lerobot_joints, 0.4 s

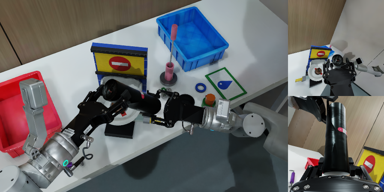R joints 16 14 -31 -77 1 -31 22, 488 53 216, 53 81 23, 70 -58 42, 43. L joints -17 36 5 -94 -56 37 -48, 494 147 320, 47 -88 -3, -78 -43 45, 69. Camera 151 252 830, 50 -26 -83, -46 -89 0
{"right_j1.pos": 16.2, "right_j2.pos": 14.4, "right_j3.pos": -31.1, "right_j4.pos": -77.0, "right_j5.pos": 1.5, "right_j6.pos": -31.4, "right_j7.pos": 21.7, "right_grip.pos": 61, "left_j1.pos": -17.0, "left_j2.pos": 36.2, "left_j3.pos": 4.8, "left_j4.pos": -94.2, "left_j5.pos": -56.3, "left_j6.pos": 36.9, "left_j7.pos": -48.1, "left_grip.pos": 98}

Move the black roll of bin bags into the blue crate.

{"right_j1.pos": 12.2, "right_j2.pos": 18.1, "right_j3.pos": -26.5, "right_j4.pos": -85.3, "right_j5.pos": 8.5, "right_j6.pos": -22.4, "right_j7.pos": 21.0, "right_grip.pos": 36, "left_j1.pos": -30.6, "left_j2.pos": 47.3, "left_j3.pos": 18.2, "left_j4.pos": -79.0, "left_j5.pos": -40.3, "left_j6.pos": 30.3, "left_j7.pos": -69.5, "left_grip.pos": 84}
